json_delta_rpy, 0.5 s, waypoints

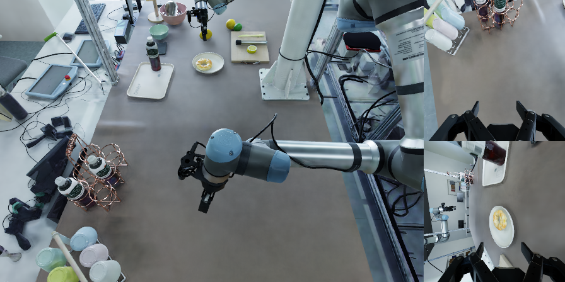R 462 -310 106, -15 84 -53, 8 -52 -85, 88. L 396 801 253, 15 -2 -99, -29 -96 -3, 88. Camera 369 1117 1014, 3 -57 -82, -100 -3 -1

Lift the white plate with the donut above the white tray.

{"right": {"position": {"x": 0.9, "y": 5.8, "z": -2.0}, "rotation": {"roll": -0.2, "pitch": -0.6, "yaw": -0.4}}}
